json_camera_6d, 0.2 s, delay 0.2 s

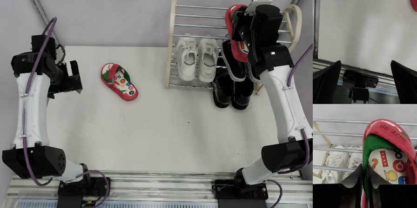R 273 -273 783, -4 -73 68, 100 -1 5, 6. L -326 -44 827, -12 10 99, 97 -21 13, 86. Camera 975, 0 -50 -86
{"right": {"position": [0.273, -0.273, 0.783], "rotation": [0.027, -0.682, -0.731, 0.999, -0.012, 0.048], "gripper": 0.006}, "left": {"position": [-0.326, -0.044, 0.827], "rotation": [-0.221, -0.972, 0.073, 0.968, -0.210, 0.134], "gripper": 0.086}}

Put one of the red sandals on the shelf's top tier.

{"right": {"position": [0.283, -0.301, 0.793], "rotation": [0.027, -0.681, -0.732, 0.999, -0.014, 0.050], "gripper": 0.000}, "left": {"position": [-0.326, -0.044, 0.827], "rotation": [-0.221, -0.972, 0.074, 0.968, -0.210, 0.134], "gripper": 0.087}}
